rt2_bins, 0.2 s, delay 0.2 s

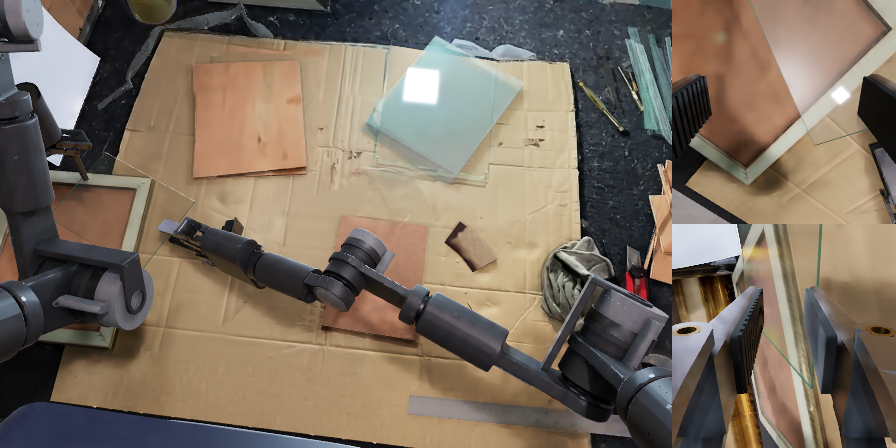R 440 273 54, 35 83 -43, -17 -39 -90, 23. L 445 428 150, -7 2 -100, 69 -72 -6, 74. Camera 49 -49 975, 43 6 -90, 14 -99 0

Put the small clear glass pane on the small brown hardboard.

0 129 131 122 128 128 128 174 128 128 128 128 128 128 1
